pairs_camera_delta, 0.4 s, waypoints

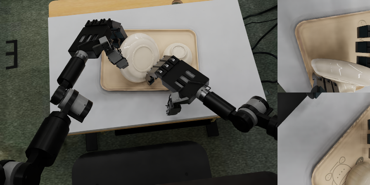R 104 26 1182, 5 55 83, 11 83 -55, 114, tips -109 -43 144, -160 -173 131, -136 -195 130, -109 -214 122. L -62 -121 1144, 44 63 64, -27 -58 77, 88, tips -112 51 140, -139 150 136, -114 169 135, -89 189 128. Camera 1157, 0 -36 -93

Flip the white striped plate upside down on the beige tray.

R: position x=-13 y=-6 z=+11 rotation rx=+0.2 ry=-0.6 rz=-0.1 grip=-1 thumb thumb_x=+0 thumb_y=+0 thumb_z=+0 index index_x=+0 index_y=+0 index_z=+0 middle middle_x=+2 middle_y=+2 middle_z=+1 ring ring_x=+0 ring_y=+1 ring_z=+0 | L: position x=-22 y=-1 z=+22 rotation rx=+0.0 ry=-4.2 rz=+3.4 grip=+4 thumb thumb_x=+0 thumb_y=-1 thumb_z=+1 index index_x=-5 index_y=+5 index_z=-1 middle middle_x=-4 middle_y=+4 middle_z=-1 ring ring_x=-3 ring_y=+4 ring_z=-1
